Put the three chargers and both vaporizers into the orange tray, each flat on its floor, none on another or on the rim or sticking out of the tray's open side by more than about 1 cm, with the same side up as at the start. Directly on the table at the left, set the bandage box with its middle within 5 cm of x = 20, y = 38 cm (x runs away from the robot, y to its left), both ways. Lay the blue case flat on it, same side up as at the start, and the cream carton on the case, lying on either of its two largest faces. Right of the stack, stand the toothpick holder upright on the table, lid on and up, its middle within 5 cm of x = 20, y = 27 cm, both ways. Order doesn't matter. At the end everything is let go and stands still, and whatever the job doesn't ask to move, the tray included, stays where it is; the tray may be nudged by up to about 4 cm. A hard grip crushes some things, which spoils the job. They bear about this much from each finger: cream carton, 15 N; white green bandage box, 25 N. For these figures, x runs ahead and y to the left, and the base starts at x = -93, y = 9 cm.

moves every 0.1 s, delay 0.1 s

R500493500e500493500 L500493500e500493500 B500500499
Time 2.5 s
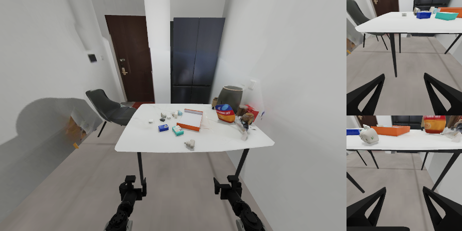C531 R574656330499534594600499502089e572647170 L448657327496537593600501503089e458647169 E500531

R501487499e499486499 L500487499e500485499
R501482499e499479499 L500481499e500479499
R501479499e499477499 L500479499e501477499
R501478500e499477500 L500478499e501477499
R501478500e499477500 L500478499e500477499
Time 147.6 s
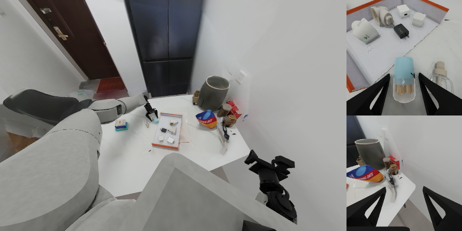C554 R608623281548534581586498449089e526641152 L454696378543569441420500441064e408600321 E531555

L499499500500500500489
L500499500500500500489
L501498500500500500489
L500498500500500500489
L499498500500500500489
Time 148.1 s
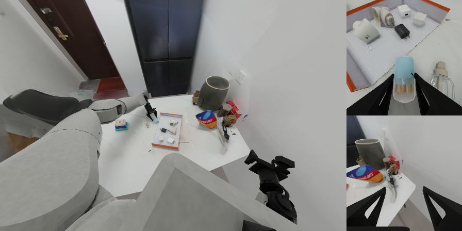C554 R608623281548534581586498449089e526641152 L454696378544569442420501440045e408600321 E531555

L499499500500500500489
L500499500500500500494
L501498500500500500494
L500495500500500500494
L500493500500500500505
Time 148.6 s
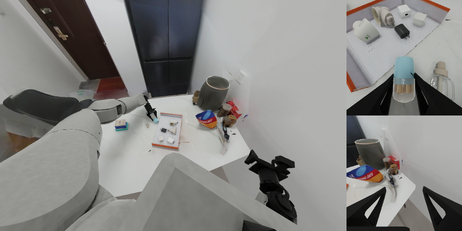C554 R608623281548534581586498449089e526641152 L454696378544568442420501440044e408600321 E531555

L500482500
L498472501
L495461502502499501500
L493455502503499501500
L488461500506500504500
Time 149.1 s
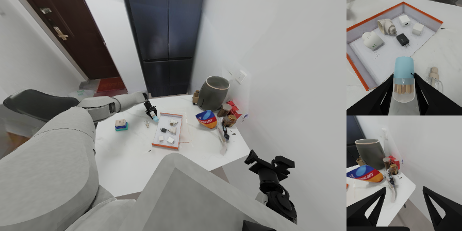C554 R608623281548534581586498449089e526641152 L455685377544569442420501440044e399594320 E531555

L485470500509500507500
L481484496512501509500
L479493495514501510500
L476497493514500512500
L474500490514500512500
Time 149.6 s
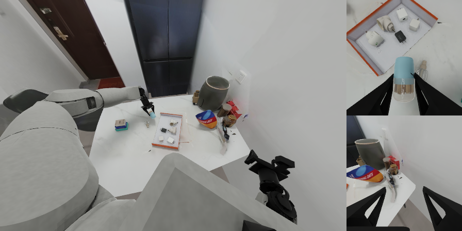C554 R608623281548534581586498449089e526641152 L449675378534585458420502440044e384579316 E531555

L475500490514501512500
L476498491514501512500
L477498492515500511500
L478498492515500511500
L476499491514501512500
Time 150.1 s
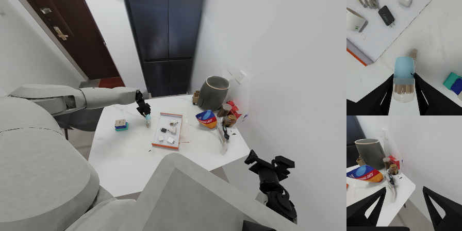C554 R608623281548534581586498449089e526641152 L438675375514598484419502441044e372568309 E531555

L477499491514501511500
L478499492515500511500
L477499491515500511500
L478499491515501511500
L478499491515501511500
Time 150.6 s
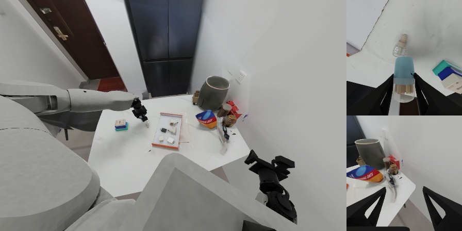C554 R608623281548534581586498449089e526641152 L426675372492599514419501442044e366560303 E531555

L479499492515500511500
L479499491514500511500
L480499491514501511500
L479500491515501511500
L480501491515500510500
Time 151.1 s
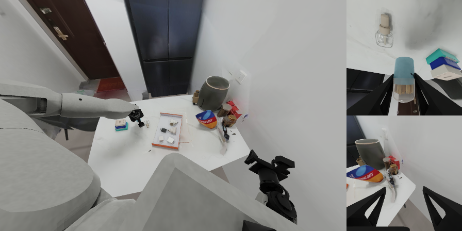C554 R608623281548534581586498449089e526641152 L417674370473587542418502443044e363557300 E531555

L480501491514500510500
L484507492511500508500
L488514493508500507500
L494520495504500504500
L499523496
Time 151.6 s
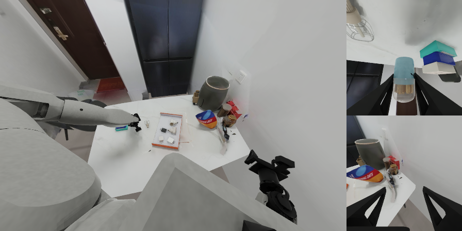C554 R608623281548534581586498449089e526641152 L409679367462574556418501443044e363560300 E531555

L499518498501500501500
L499514499
L500512499
L499510499
L500508499
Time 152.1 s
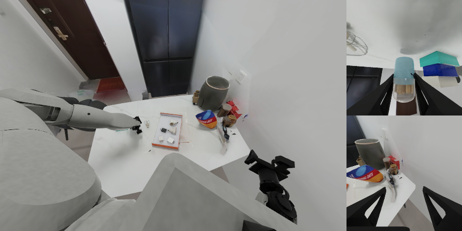C554 R608623281548534581586498449089e526641152 L409685366461573556418500443044e365566301 E531555

L500505499
L499505499
L499506499
L499506499
L500504498
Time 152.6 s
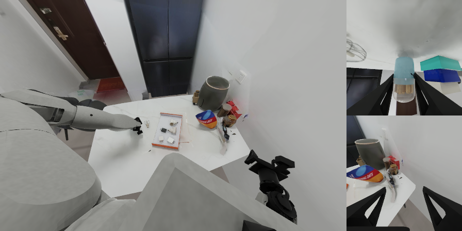C554 R608623281548534581586498449089e526641152 L409688367461573556418500443044e366568301 E531555

L499503499
L499502499e498503496
L498501499e498502496
L498502496
L497503494
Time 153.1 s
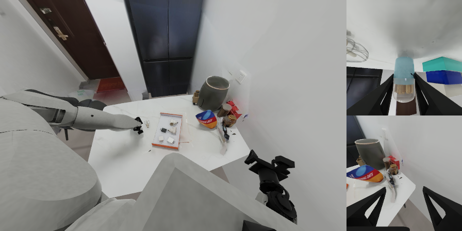C554 R608623281548534581586498449089e526641152 L410689368462572557418502443044e366569301 E531555

L498502496
hold
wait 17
L500498500
hold
L500498500500500500525
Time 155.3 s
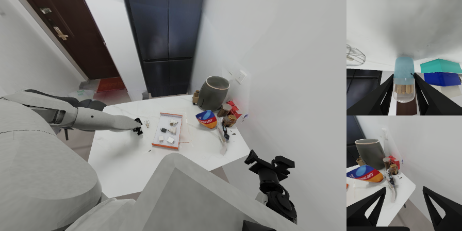C554 R608623281548534581586498449089e526641152 L409690366461573557418501443044e366570300 E531555

L500498500500500500525
L500498500500500500516
hold
hold
hold
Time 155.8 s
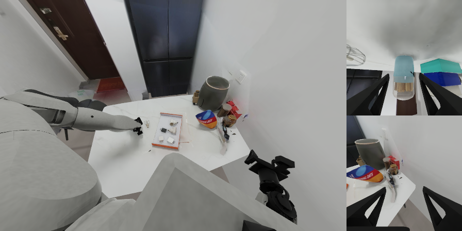C554 R608623281548534581586498449089e526641152 L409690366461573557418501443068e366569300 E531555

hold
L500496500
L500493500
L500484500
L499475500
L499462501500500499500
L500453502499500498500
L503449499496500497500
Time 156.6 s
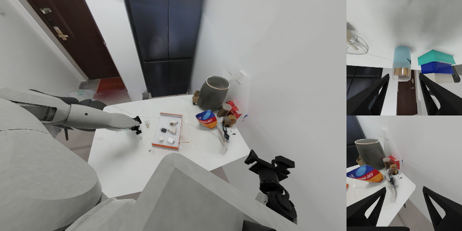C554 R608623281548534581586498449089e526641152 L409678365462574555418500443068e363560299 E531555

L503450496494500496500
L506453491491500493500
L508454488489500492500
L507459490490500492500
L507465492492500493500
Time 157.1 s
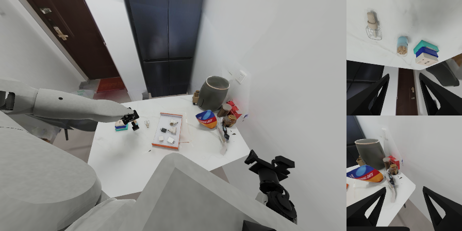C554 R608623281548534581586498449089e526641152 L413658359472587541418500443068e358541294 E531555

L504476494494500496500
L504484496496500497500
L503492499e501489500
L501495500e502492502
L498499497
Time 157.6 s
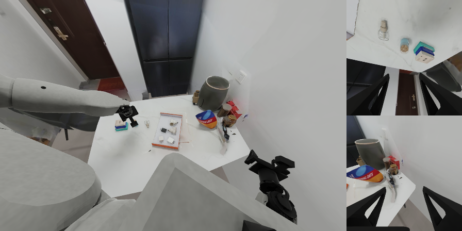C554 R608623281548534581586498449089e526641152 L415650358477590536417501444068e357534292 E531555

L497502494
L500500498
hold
hold
hold
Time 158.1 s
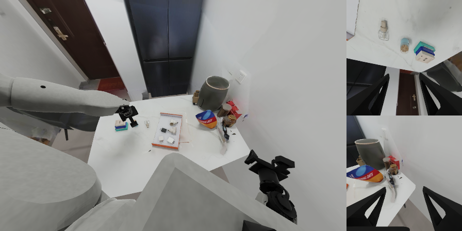C554 R608623281548534581586498449089e526641152 L415651358476590536417501444068e357533292 E531555

hold
hold
hold
hold
hold
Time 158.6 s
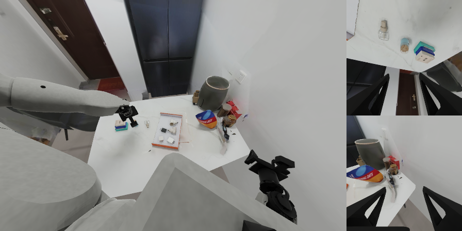C554 R608623281548534581586498449089e526641152 L415651358476590536417501444068e357533292 E531555

L500498500
L500498500
hold
hold
hold
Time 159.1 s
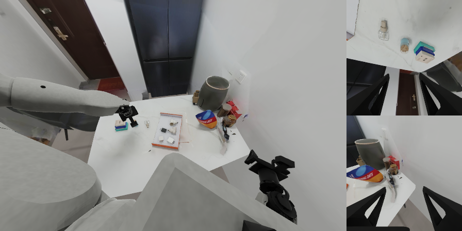C554 R608623281548534581586498449089e526641152 L415651358476590536418501443068e357533292 E531555

hold
hold
hold
hold
hold
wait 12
done
